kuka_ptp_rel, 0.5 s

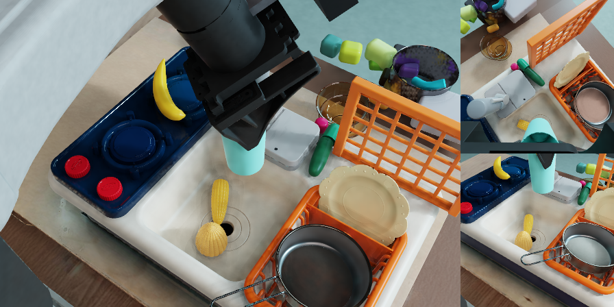R joints 13 85 87 -74 23 45, 285 27 157, 36 -32 -88, -59 -81 5, 45. Camera 17 -154 552, 48 34 -81, 58 -81 0

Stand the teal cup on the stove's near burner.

PTP_REL {A1 11.51, A2 1.26, A3 1.37, A4 -0.93, A5 -1.30, A6 -0.69}
GRIP(39.3)
